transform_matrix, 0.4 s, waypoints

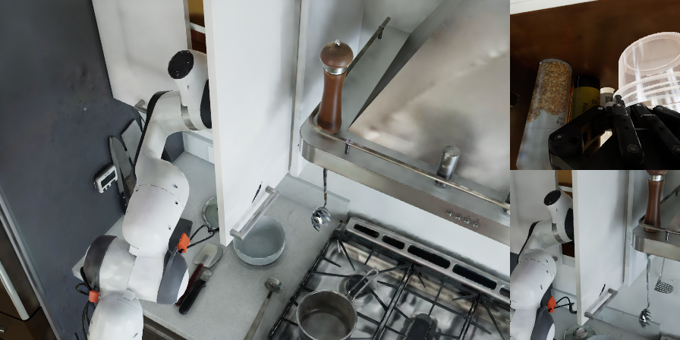R 783 165 626, 71 -7 -71, 9 100 -1, 7. Camera -258 -607 1753, 54 40 -74, 59 -80 0
matrix: -0.703 0.089 0.705 0.783 0.059 0.996 -0.067 0.165 -0.708 -0.006 -0.706 0.626; gripper: 0.007

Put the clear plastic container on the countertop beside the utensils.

matrix: -0.652 0.323 0.686 0.638 0.223 0.947 -0.233 0.126 -0.724 0.001 -0.690 0.640; gripper: 0.000
